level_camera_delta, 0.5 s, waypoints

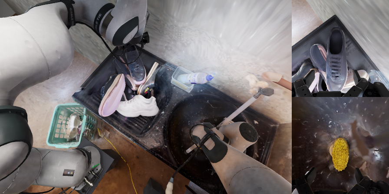R 360 831 49, -1 100 0, 99 1 14, 89. L -59 576 488, -7 97 24, 95 -1 31, 89. Camera 1572, 1 94 35, 100 -1 0

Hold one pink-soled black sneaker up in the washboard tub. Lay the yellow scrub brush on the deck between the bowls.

R506508506501500500500 L500500500500500500500
